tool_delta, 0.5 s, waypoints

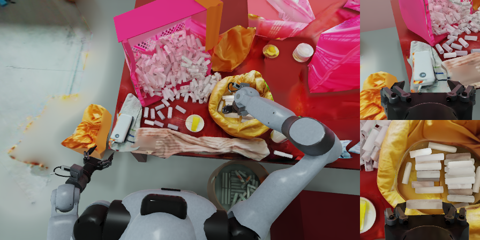R 281 1169 464, 2 99 17, 99 -1 -11, 75. L -347 1128 263, 26 60 76, 94 2 -34, 90. Camera 1273, 1 94 34, 100 -1 0

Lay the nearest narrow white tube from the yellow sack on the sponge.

R464345497501499499490
